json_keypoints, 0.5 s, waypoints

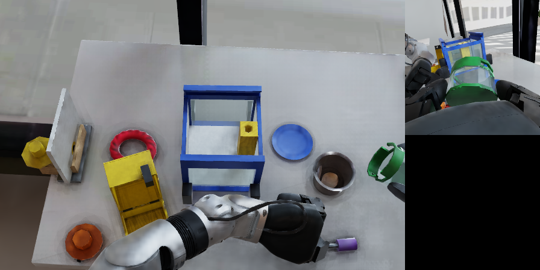R 316 -275 118, 35 93 -6, 92 -35 -17, 57, tips -19 51 130, -21 118 124, -50 42 51. L 261 -142 12, 52 -36 -77, -59 -80 -3, 16, tips -7 64 119, -3 90 122, 41 35 57. Camera 6 4 773, 49 1 -87, 1 -100 -1
{"right": {"points": [274.4, -387.6, 125.8, 280.9, -261.8, 124.5, 351.7, -289.1, 111.8], "thumb": [-18.8, 50.8, 130.3], "index": [-20.7, 117.7, 124.1], "middle": [-49.7, 42.0, 51.5]}, "left": {"points": [197.8, -99.4, 105.1, 249.9, -156.8, 11.7, 271.4, -127.5, 12.8], "thumb": [-6.8, 63.7, 119.3], "index": [-3.1, 90.2, 122.0], "middle": [41.3, 34.9, 57.2]}}

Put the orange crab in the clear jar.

{"right": {"points": [274.3, -387.5, 125.9, 288.7, -264.8, 123.1, 343.6, -285.9, 113.2], "index": [-20.7, 117.9, 124.1]}, "left": {"points": [191.7, -91.0, 135.5, 247.2, -144.2, 42.4, 262.4, -123.4, 43.2], "thumb": [-6.7, 63.1, 119.5], "index": [-2.9, 91.0, 122.3]}}
